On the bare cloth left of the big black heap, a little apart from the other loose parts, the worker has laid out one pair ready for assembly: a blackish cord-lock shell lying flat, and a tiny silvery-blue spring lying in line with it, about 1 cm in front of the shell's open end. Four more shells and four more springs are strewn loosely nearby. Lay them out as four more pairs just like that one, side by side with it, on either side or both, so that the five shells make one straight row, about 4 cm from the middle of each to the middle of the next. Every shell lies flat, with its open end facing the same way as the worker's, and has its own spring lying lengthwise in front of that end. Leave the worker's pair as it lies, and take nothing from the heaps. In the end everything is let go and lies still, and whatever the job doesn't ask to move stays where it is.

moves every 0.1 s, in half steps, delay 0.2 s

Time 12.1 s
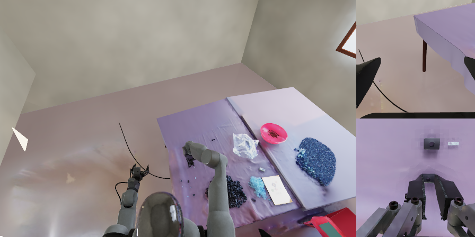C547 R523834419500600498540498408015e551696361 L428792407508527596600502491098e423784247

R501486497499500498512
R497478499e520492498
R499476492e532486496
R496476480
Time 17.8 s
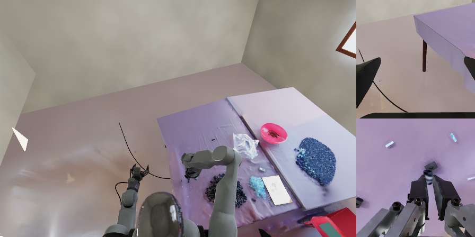C547 R517827389497600497440496420011e563681357 L428792407508527596600502491098e423784247

R473498604503558501490
R490514577504538499490
R508528548504518494490
R509534516501508497490
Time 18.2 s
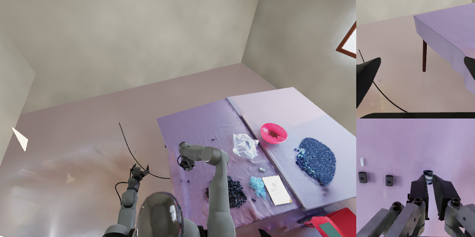C547 R510827407496600498412495452011e550686360 L428792407508527596600502491098e423784247

R502526506
R503518503
R501514502
R500508500
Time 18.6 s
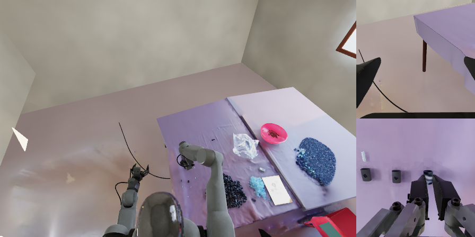C547 R510833413498600500409498459011e544692361 L428792407508527596600502491098e423784247

hold
hold
hold
R500500500500500500514
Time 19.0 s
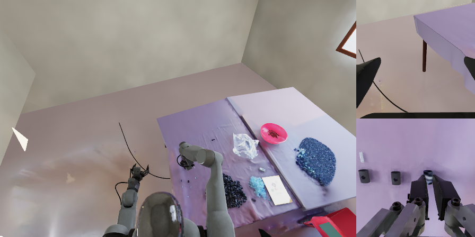C547 R510834413498600500409498459011e544693361 L428792407508527596600502491098e423784247

R497500499500500500512
R497490499500500500509
R500480500
R498470494500494500500
R498470488500490500500
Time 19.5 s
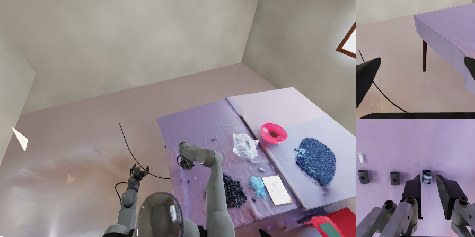C547 R510833413498600500409498459021e544692361 L428792407508527596600502491098e423784247

R486476458498468501500
R478482434498448501500
R470490411496436501500
R472496402498432501500e512464492
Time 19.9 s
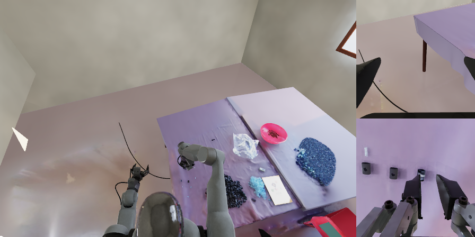C547 R510828411499600501414499448021e545686360 L428792407508527596600502491098e423784247

R475500405498436501500e508472493
R470500409494440502500
R480498441496462501500
R491498465498482501500
